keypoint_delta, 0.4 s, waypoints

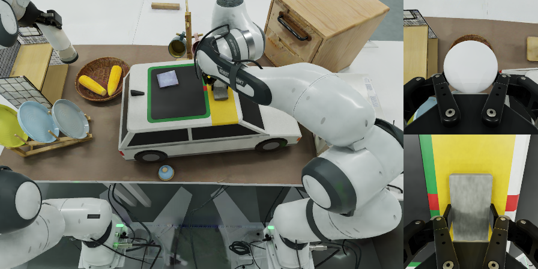R 55 726 597, -3 100 2, 99 2 11, 52. L -508 530 695, -2 82 57, 100 0 4, 62. Camera 979, -1 88 48, 100 2 0

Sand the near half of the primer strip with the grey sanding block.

R498505491549502502469498492 L500500500460500499540500502
